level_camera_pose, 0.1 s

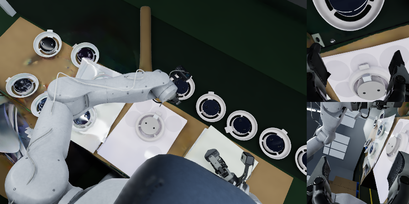R 218 869 68, -60 -13 79, 18 94 29, 97. L 83 960 345, 23 95 21, 65 1 -76, 97. Camera 1064, 0 95 31, 100 0 0
R554717267440487579518594529097 L521740336523595521565501424097

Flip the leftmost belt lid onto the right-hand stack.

R555717267440487579518594529097 L523740339525594522565501424097
